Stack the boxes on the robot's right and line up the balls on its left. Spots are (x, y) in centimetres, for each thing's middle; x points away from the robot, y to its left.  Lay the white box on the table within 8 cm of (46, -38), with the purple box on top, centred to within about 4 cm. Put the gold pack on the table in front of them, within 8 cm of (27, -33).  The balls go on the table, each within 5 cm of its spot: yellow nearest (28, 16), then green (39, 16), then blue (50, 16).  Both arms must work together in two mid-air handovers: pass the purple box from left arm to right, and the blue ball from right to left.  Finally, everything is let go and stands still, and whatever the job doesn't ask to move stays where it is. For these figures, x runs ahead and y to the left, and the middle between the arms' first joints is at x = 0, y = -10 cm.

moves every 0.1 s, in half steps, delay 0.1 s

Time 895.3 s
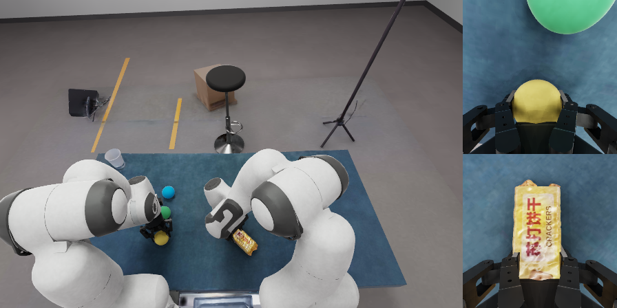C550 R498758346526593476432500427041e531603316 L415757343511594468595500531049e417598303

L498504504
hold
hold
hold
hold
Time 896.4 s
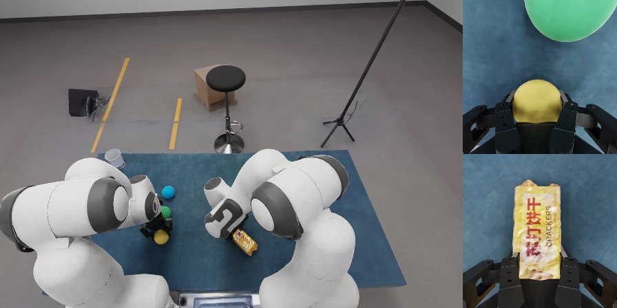C550 R498757346526593475432499427041e532602315 L414757344510594467595500530053e417598305

R532410505502502498490 L500500498500500500528
R538422506 L500500498500500500520
R562438507 L498484504500500500511
R578454506504504498490 L496466510
R590474504 L493438520
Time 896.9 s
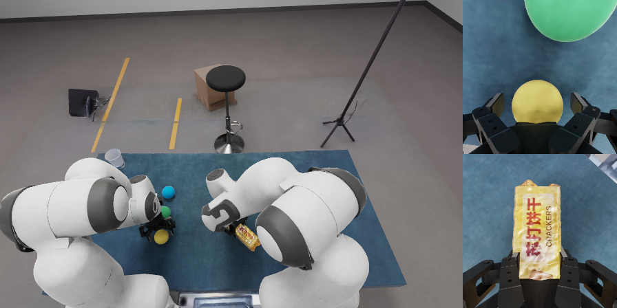C550 R502745347526593474431499427041e533597301 L414757344510594468595500530085e417598304

R596486506 L493412526
R580494506500504500490 L495410524
R578498508500506500490 L495402524
R580502510 L493398520
R566502509 L493416512
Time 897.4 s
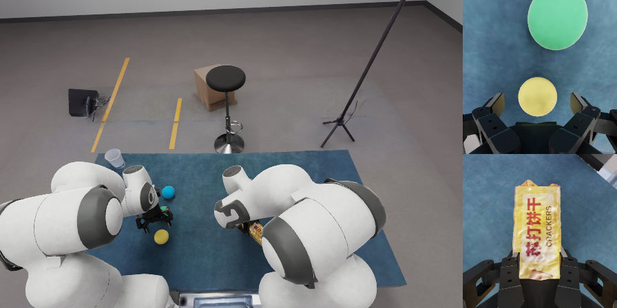C550 R517742348525593473429499430041e536595294 L413746350510594469596500529085e418595296

R572508511504502500490 L494426508
R577512516 L496436504
R577522518506502498490 L496454498496496500500
R575532517506502500490 L496466496496496500500
R559540515 L496476492494496500500
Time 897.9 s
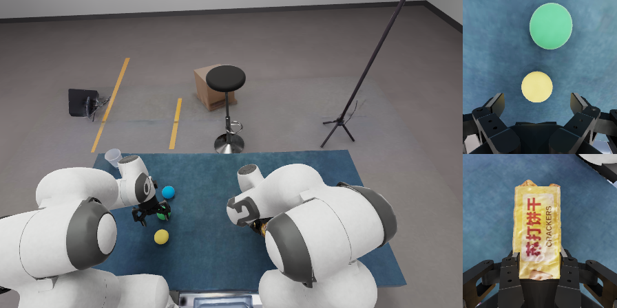C550 R529743349524593472427498432041e538594294 L412736353510595469596499529085e418594288

R543548512 L498482490494496500500
R528550511 L498484490494498500500
R516552511 L498484492
R510550510 L498484494
R506546510 L498488496
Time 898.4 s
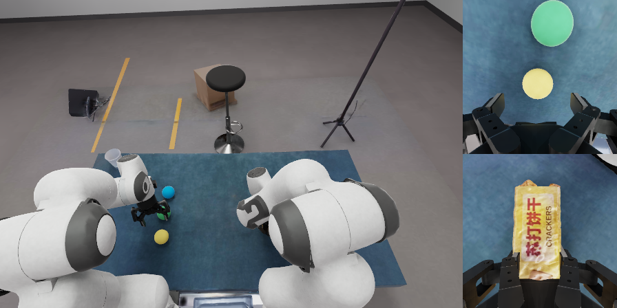C550 R536748349524593473427499431041e540595298 L412735352510594468596500530085e418594287

R504542510 L500492498
R501540512
R501538514
R501538514 L504502498
R501538516 L502504498
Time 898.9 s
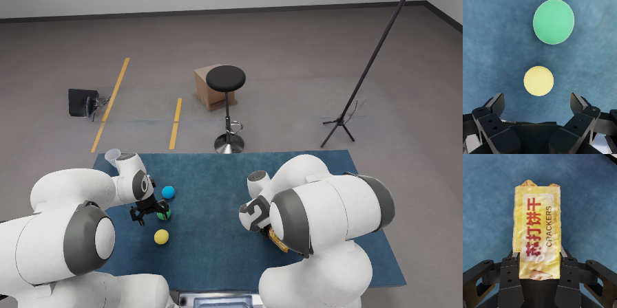C550 R537753349524593473428499431041e541596304 L411733352511594467595500530085e418593286

R499538516 L502504498
R499532518
R499528518
R499522518
R499520516
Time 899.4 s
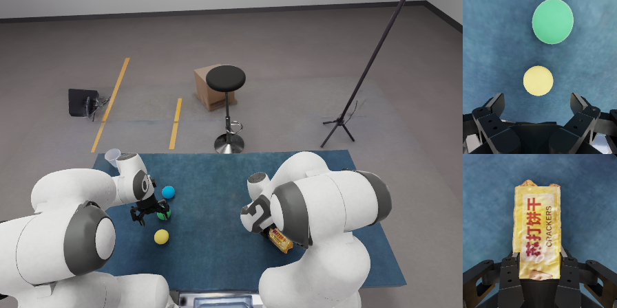C550 R537755349524593472427498431041e542598307 L412733352510594467595500530085e418593286

R499518516
R499518516
R499516512
R500512508
R500508504
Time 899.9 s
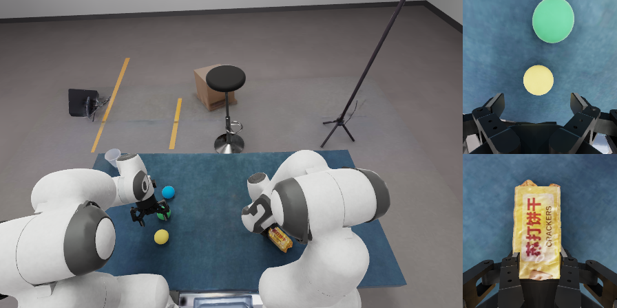C550 R537757350524593474427500432041e543598310 L412734352510594467595500530085e418593286

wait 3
R500496500
R500496500
R500496500
R500496500
R500496500
R500496500
R500496500
R500496500
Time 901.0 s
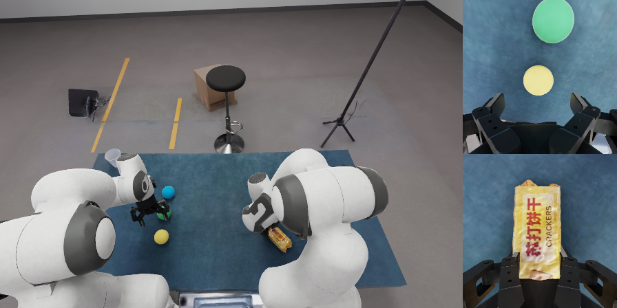C550 R537758351524593473427499432041e543599312 L412734352510594467595500530085e418593286

R500496500
hold
hold
R500498496
R500498496
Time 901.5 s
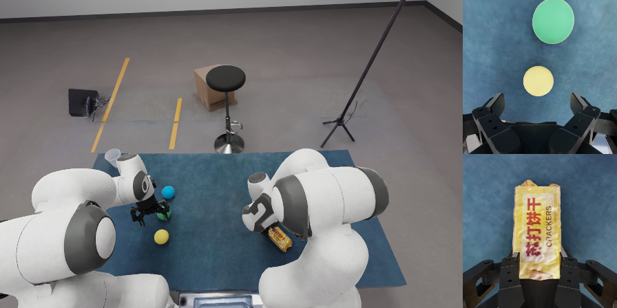C550 R537758351524594474427500432041e543599311 L412734352510594467595500530085e418593286

R500500496
R500500494498500498540
R500500494498500498540
R500500494498500498540
R500500496500500498537
R500500496500502498528
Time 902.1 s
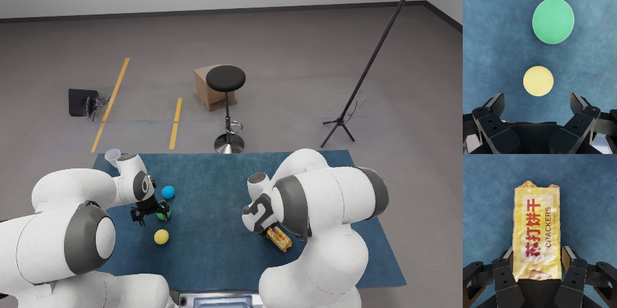C550 R537758351524594474427500432061e543599311 L412734352510594467595500530085e418593286

R502498498500502500520
R502498500500502500511
hold
hold
hold
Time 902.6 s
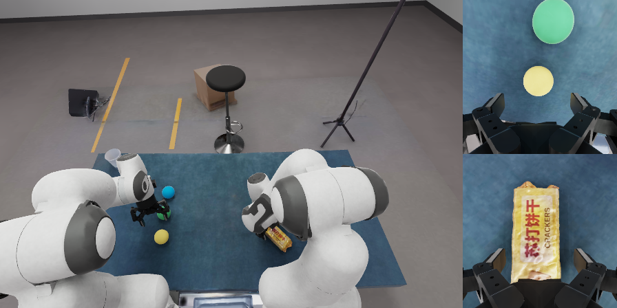C550 R537758351524594474427500432085e543599310 L412734352510594467595500530085e418593286

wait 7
R494478506
R487456511
R489414530508498506500
R490380546515494513500
R511358561525494521500
R531348563531494525500
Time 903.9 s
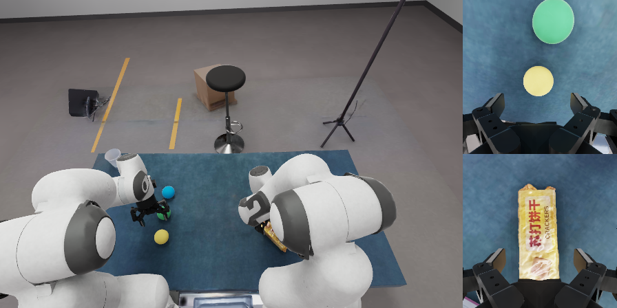C550 R535748355519595476424498435085e541596299 L412734352510594467595500530085e418593286

R549352558535494526500
R562360551535494528500
R552390536529494523500
R539416526521494519500
R519454513514494511500
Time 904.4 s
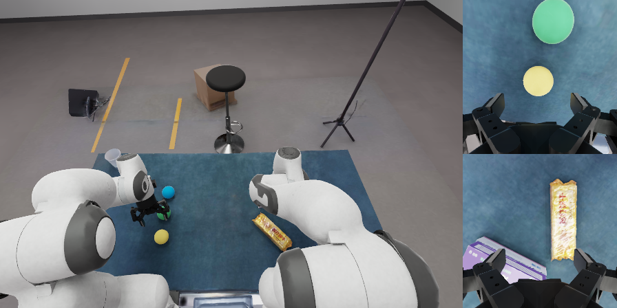C550 R544722367504600495425500434085e540593272 L412734352510594467595500530085e418593286

R504482504506494506500
R496498498502494504500
R496504498500494504500
R496504500500494504500
R496502502500494502500
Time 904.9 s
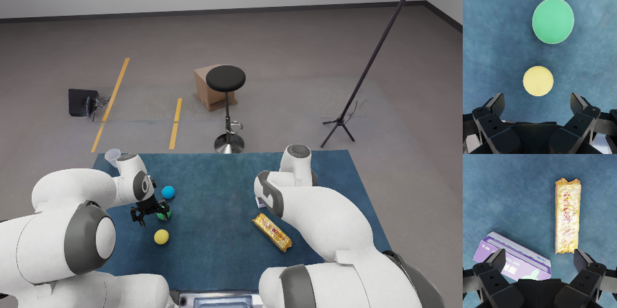C550 R546718368501600500425501434085e540594266 L412734352510594467595500530085e418593286

R496502502
R496502502
hold
hold
hold
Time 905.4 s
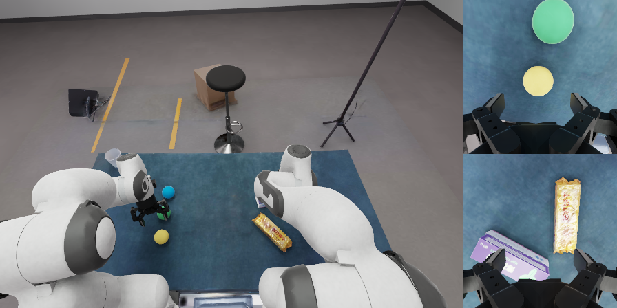C550 R546718368500600500427500432085e541594266 L412734352510594467595500530085e418593286

hold
hold
hold
hold
hold
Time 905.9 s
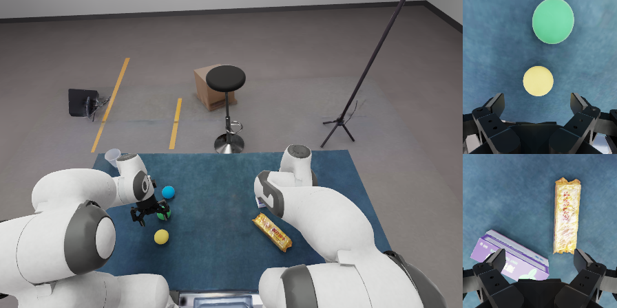C550 R546718368500600500427500432085e541594266 L412734352510594467595500530085e418593286

hold
hold
hold
hold
hold
